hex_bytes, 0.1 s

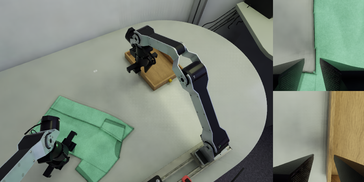R 29 665 493, 1 100 1, 82 -1 57, 39. L -274 697 95, 0 100 0, 40 0 92, 30. Camera 733, 0 87 50, 100 0 0

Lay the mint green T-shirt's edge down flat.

80C82C80A8017FB8108BA800800800800800800A5F
